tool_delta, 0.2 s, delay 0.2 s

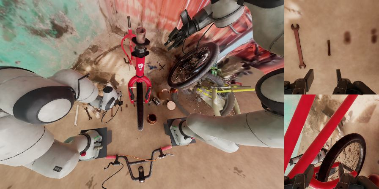R 203 416 493, -68 70 -20, 69 71 13, 50. L -220 907 161, 1 99 -16, 100 0 8, 46. Camera 1106, 6 95 31, 100 -6 0

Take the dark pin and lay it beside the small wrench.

R500500500500500500501 L497499501499498497499
